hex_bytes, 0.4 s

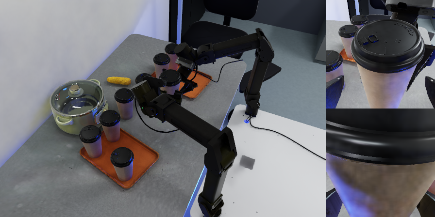R 31 865 936, -53 34 -77, -82 1 57, 71. L 9 800 880, 29 35 89, 95 -1 -31, 88. Camera 1111, 0 72 70, 100 0 0

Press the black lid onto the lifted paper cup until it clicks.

800800800800800800A6AA8980F7DF7F37C17D4001
